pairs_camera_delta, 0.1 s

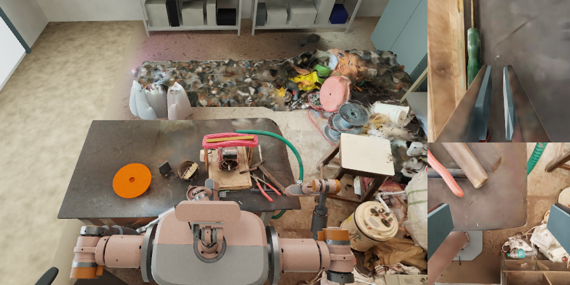R 418 261 1300, 2 30 95, 100 -1 -2, 78. L 35 292 1385, 35 27 90, 1 96 -29, 9. Camera 1345, -3 -57 -82

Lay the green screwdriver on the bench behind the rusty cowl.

R: position x=+0 y=+0 z=+0 rotation rx=-0.1 ry=+0.0 rz=+0.0 | L: position x=+29 y=-15 z=-2 rotation rx=-6.5 ry=+0.4 rz=-0.1 grip=+8
